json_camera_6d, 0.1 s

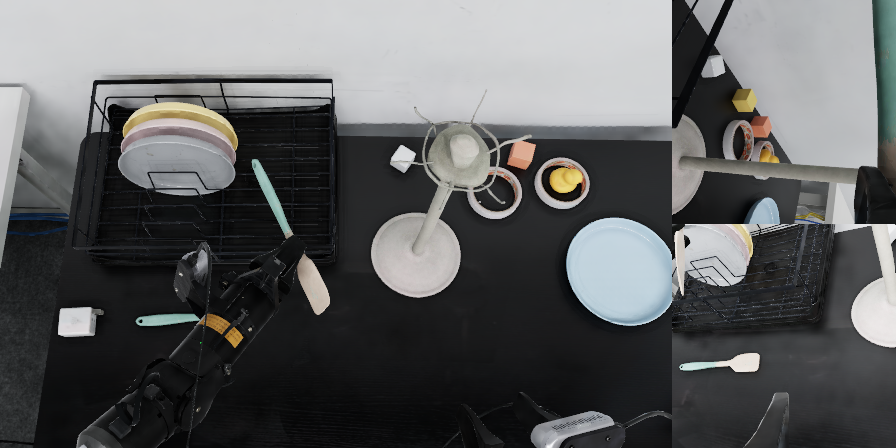R 172 205 695, -40 -54 74, 89 -3 46, 73. L -54 34 774, 52 -64 57, 32 -48 -82, 12. Camera 1052, 0 -32 -95
{"right": {"position": [0.172, 0.205, 0.695], "rotation": [0.223, -0.843, -0.489, 0.887, -0.032, 0.460], "gripper": 0.073}, "left": {"position": [-0.054, 0.034, 0.774], "rotation": [-0.792, -0.609, 0.045, 0.319, -0.475, -0.820], "gripper": 0.012}}

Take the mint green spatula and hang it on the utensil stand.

{"right": {"position": [0.109, 0.178, 0.653], "rotation": [0.273, -0.935, -0.226, 0.722, 0.043, 0.691], "gripper": 0.064}, "left": {"position": [-0.050, 0.080, 0.700], "rotation": [-0.789, -0.581, 0.200, 0.063, -0.401, -0.914], "gripper": 0.000}}
